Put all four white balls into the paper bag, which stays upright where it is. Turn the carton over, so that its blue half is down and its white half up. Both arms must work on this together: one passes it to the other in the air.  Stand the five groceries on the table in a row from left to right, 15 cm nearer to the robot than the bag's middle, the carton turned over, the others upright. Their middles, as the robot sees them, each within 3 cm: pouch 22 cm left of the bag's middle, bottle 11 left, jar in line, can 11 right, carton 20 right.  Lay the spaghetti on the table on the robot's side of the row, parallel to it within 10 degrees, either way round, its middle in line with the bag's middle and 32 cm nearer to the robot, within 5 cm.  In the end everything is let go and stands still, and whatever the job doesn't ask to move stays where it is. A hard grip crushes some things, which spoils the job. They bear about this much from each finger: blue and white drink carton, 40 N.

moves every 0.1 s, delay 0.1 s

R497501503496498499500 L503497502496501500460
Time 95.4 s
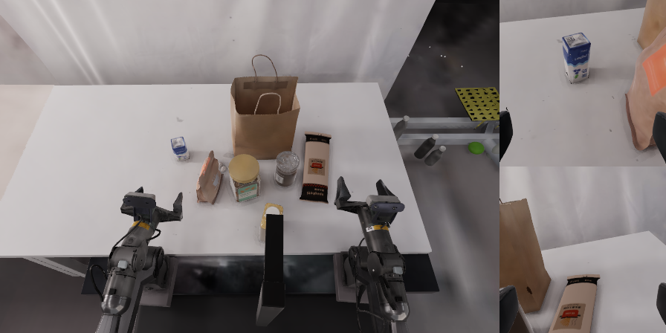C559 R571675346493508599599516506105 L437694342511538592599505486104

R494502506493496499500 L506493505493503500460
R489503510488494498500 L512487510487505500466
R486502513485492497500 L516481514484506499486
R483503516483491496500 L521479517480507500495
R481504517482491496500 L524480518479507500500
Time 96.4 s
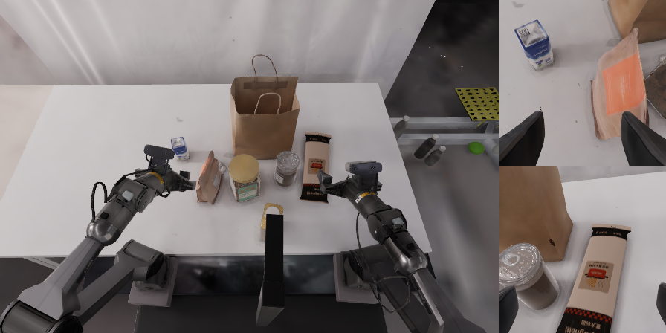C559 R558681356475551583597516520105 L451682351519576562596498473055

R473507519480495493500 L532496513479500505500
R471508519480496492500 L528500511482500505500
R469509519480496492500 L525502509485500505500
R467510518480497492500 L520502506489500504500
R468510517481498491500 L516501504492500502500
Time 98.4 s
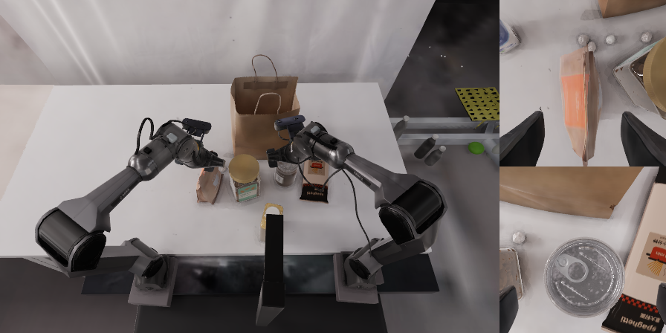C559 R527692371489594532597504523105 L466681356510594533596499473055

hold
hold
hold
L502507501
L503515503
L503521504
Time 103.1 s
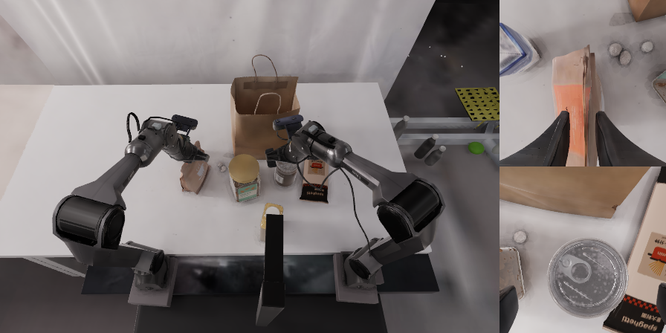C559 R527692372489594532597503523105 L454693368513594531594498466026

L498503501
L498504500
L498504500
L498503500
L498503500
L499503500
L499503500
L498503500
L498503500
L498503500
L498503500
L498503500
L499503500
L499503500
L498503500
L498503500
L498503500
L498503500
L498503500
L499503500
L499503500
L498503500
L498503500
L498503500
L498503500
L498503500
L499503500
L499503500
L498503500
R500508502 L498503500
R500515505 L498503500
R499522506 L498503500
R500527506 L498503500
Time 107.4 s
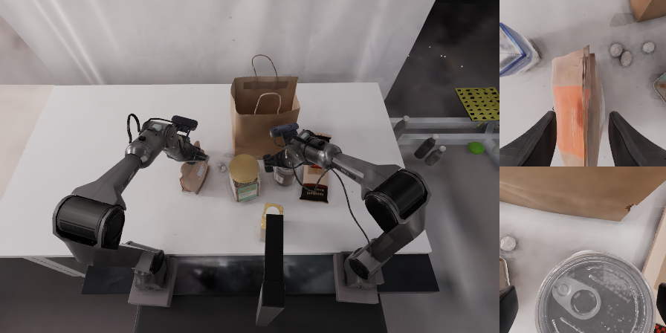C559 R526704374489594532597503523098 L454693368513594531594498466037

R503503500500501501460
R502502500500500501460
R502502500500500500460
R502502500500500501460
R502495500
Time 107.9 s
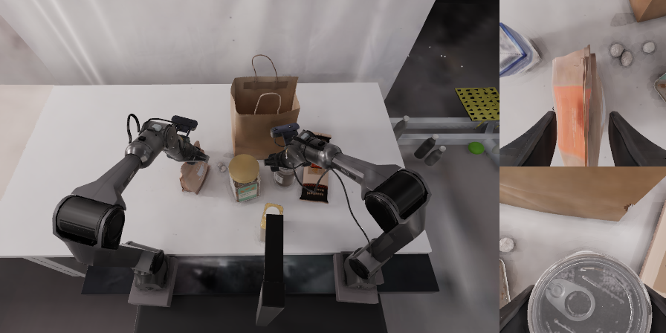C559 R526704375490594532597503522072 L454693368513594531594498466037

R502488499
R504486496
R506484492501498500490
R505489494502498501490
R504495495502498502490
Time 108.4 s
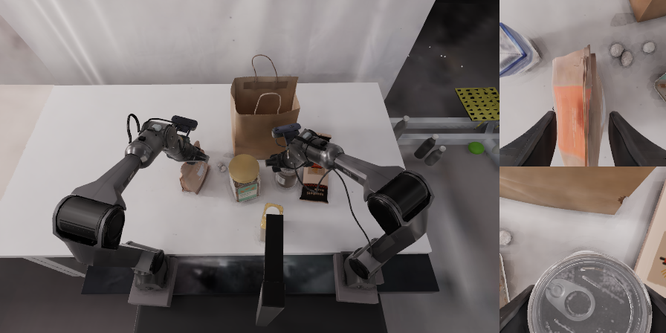C559 R527703373491595530597502523072 L454693368513594531594498466037

R503501496
R501499499502499502490
R499498502503499503490
R498500503503499503490
R499500503503499503490
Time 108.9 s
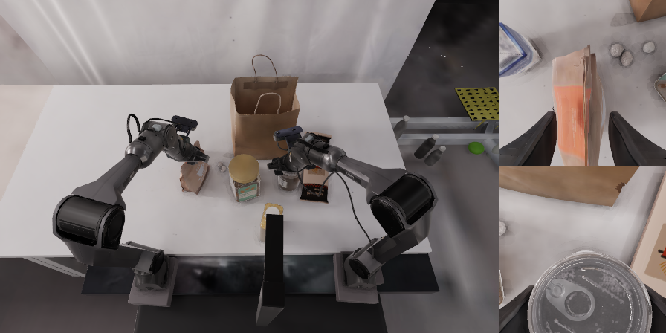C559 R529704371491595530597502524072 L454693368513594531594498466037

R499501502502500502490
R500502501
R501502501
hold
R501502500501499501525
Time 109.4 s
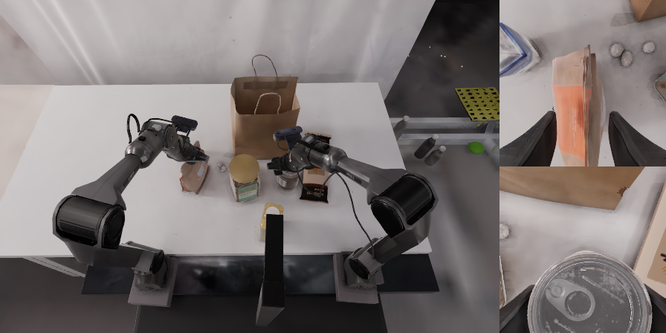C559 R528704371489595531597503524072 L454693368513594531594498466037

R501502500501499501525
R501502500501500501520
hold
hold
hold
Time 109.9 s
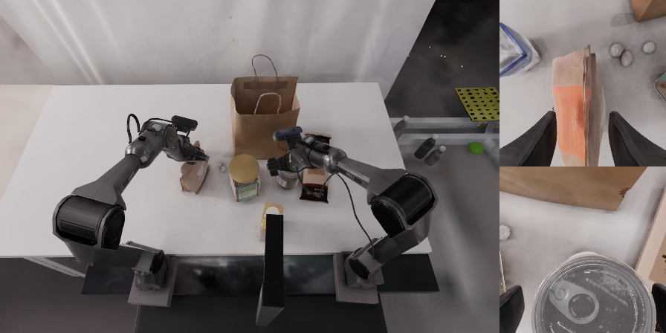C559 R528705371489594531597504524095 L454693368513594531594498466037

hold
hold
hold
hold
R500498501
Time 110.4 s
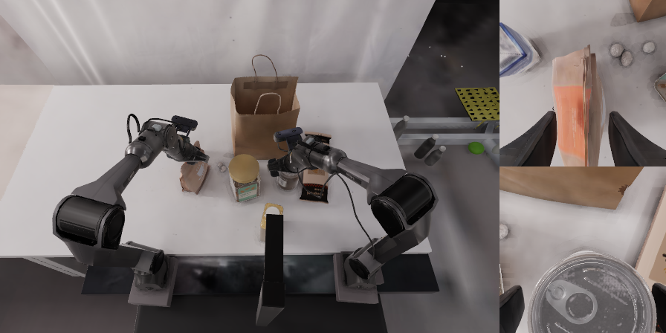C559 R528705371489594531597504524095 L454693368513594531594498466037

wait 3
R500489498 L499489498
R501479497 L498479496
R500467494 L495466494
R498460492500499500500 L493457494502499500500
R486458489499496500509 L479457495505497499534
R474460487498494501509 L467460497508494498534
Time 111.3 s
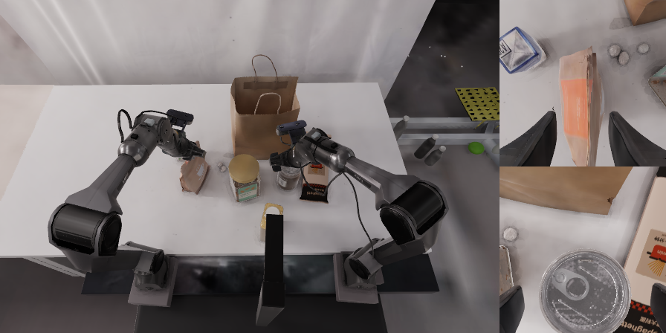C559 R529695371488594533597504524098 L452684367513594532594498467044

R464470486498492501500 L461468500509493498520
R460478486498491501500 L463475501509494498500
R459486487498491500500 L466480502509494498500
R457494488498492499500 L470484502509495498500
R458499489498493499500 L474488502508495498500
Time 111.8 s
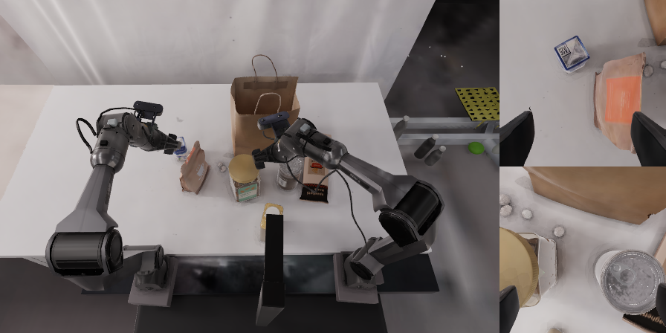C559 R514683366483593532593505535104 L437674368512589545597499477071

R463502491498494499500 L479491502507496498500
R469503493498495498500 L484493502506497499500
R475503495499496498500 L488494502505498499500
R479503495499497498500 L491495501504499500500
R484503496499497498500 L493495501503499500500
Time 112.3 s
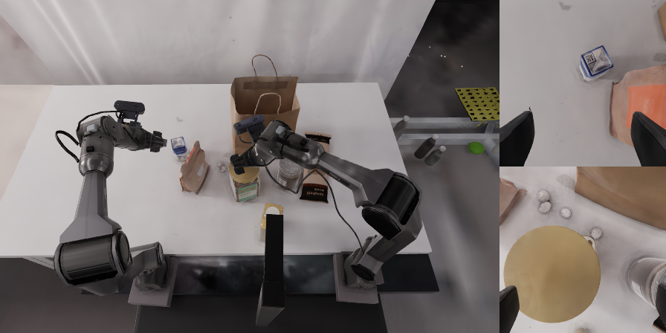C559 R500683363480594529590505543104 L429671369511585552598498482071

R487503497 L495496501
R489503497 L496496501502499500500
R489503497500498499500 L496496500
R490503497 L496496500502499500500
R490503498 L498496500
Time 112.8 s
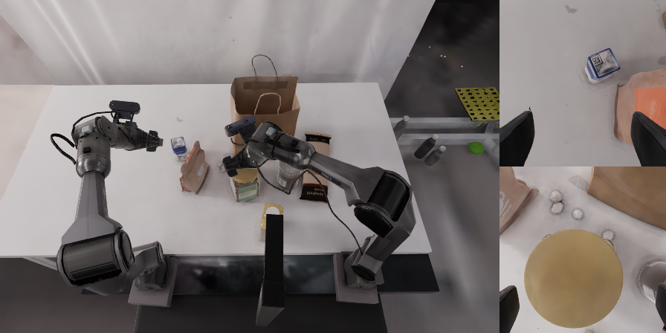C559 R496683362480594529589505545104 L427671370510584553599498483071

R489502498500498499500 L500497500
R491502499 L500497500
R494502499 L500497500
R497502499 L500497500
R498502499 L501497500
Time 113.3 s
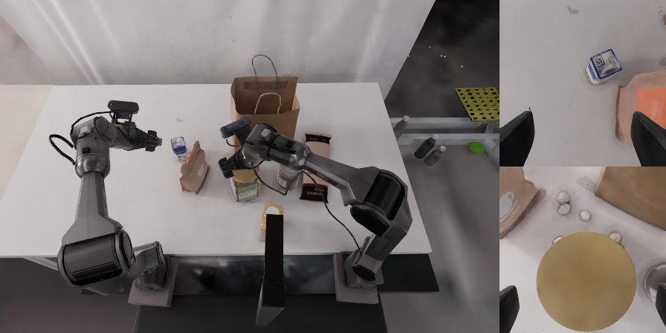C559 R493683362480594529588505547104 L426671370510584554599498484071

R498502499 L501497500
R498502499 L501498500
R498502499 L501498500
R498501499 L501498500
hold
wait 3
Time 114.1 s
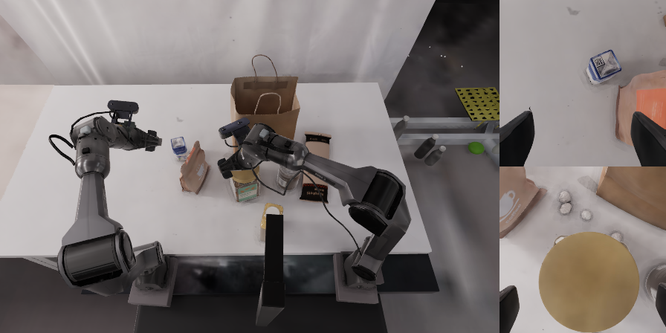C559 R492684362480594528588504547104 L426670370510583554599499484071

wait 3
R500507502
R499513505
R498519506
R499523506
R500522506
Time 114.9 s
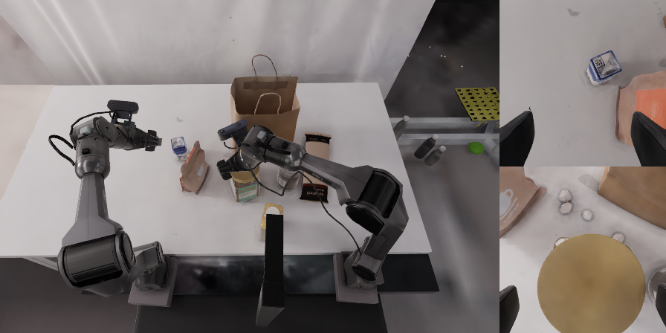C559 R491687362481594528588504548104 L426670370510583555599499484071

R500518505
R500514505
R501511504
R502509503
R502508503
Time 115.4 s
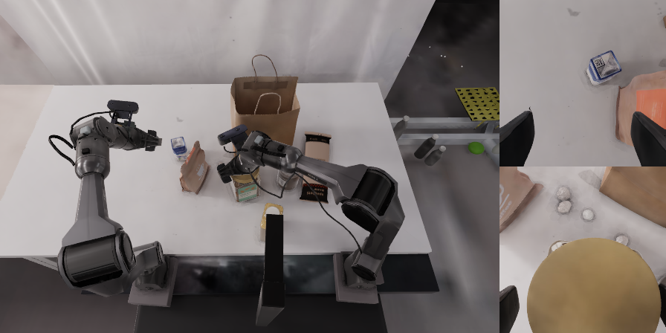C559 R491693363481594528588504548104 L426670370510583555599499484071

R502506502
R502504502
R502503502500501500460
R502503502500501500460
R502503501500501500460
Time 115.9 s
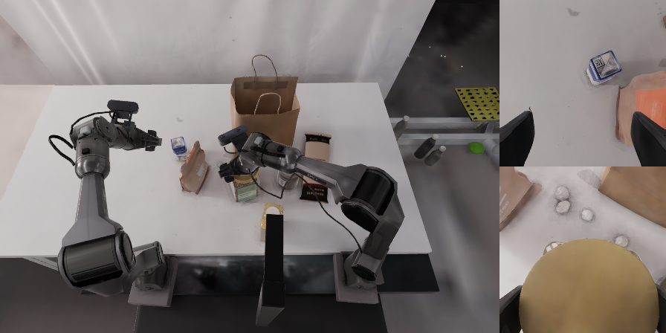C559 R491694364481594528588503548089 L426670370510583555599499484071

R502503501500501500460
R501503501500501500460
R501503501500501500460
R502493501
R502483501
R501473497
R499464494501499501490
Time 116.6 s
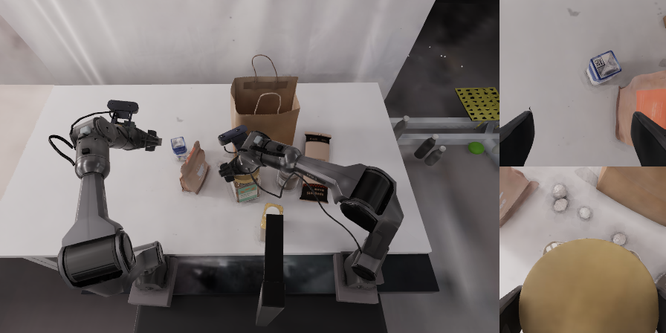C559 R492693363483595527588502547089 L426670370510583555599499484071

R493466485502496503490
R489470476502493504490
R486479466502491505490
R485487461502491505490
R486492462501492505490
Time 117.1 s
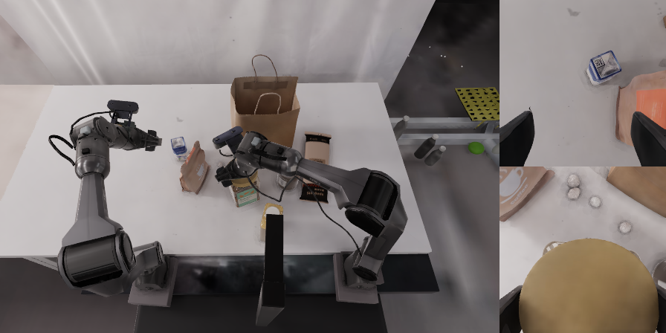C559 R490686355483595526585501553089 L426670370510583555599499484071

R486497463501495505490
R485498466501497506490
R487497472501499506490
R488496477502500506490
R490495481502501505490
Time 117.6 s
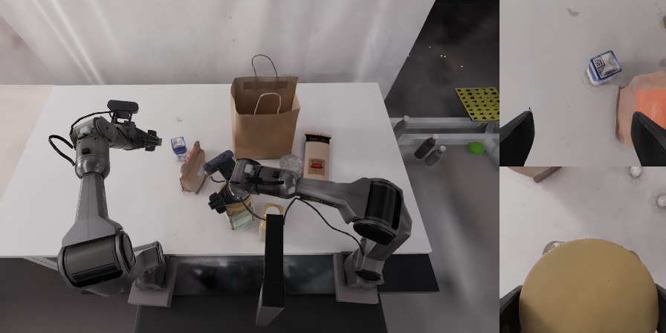C559 R485690339482596523581501559089 L426670370510583555599499484071

R491494484503501505490
R493492491503501505490
R495496496502501505490
R496498499502501505490
R496500500502500504490
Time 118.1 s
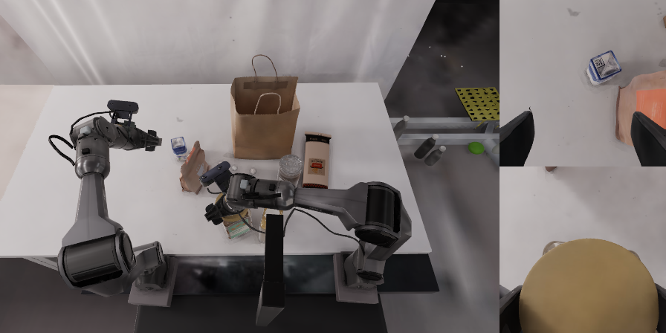C559 R483692333482595524581501558089 L426670370510583555599499484071

R496498500502500504490
R495498501502500504490
R495500501501500504490
R496500502501500504490
R497500502501500504490
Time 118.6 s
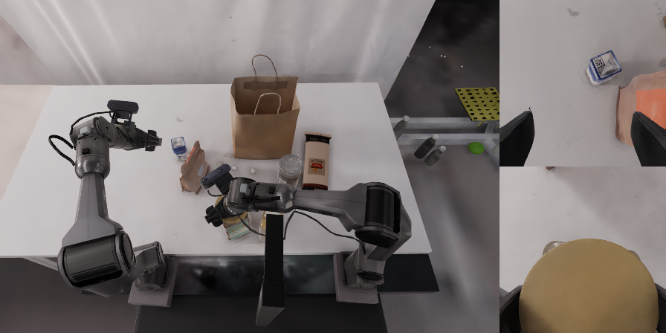C559 R483693333481595525582501558089 L426670370510583555599499484071

R498502501501500503490
R499502501
hold
R500501500500500501516
R500501500500500501516
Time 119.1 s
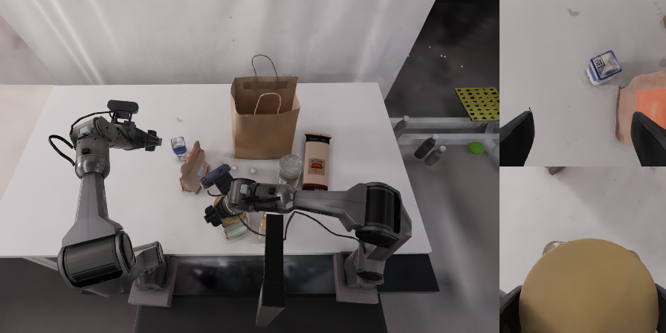C559 R482693333479594526581503558090 L426670370510583555599499484071

R501501500500500501514
hold
hold
hold
hold
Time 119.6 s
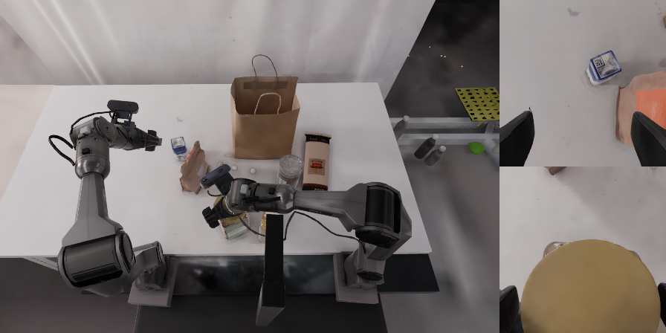C559 R482694333479594526581503558104 L426670370510583555599499484071

hold
hold
hold
hold
hold
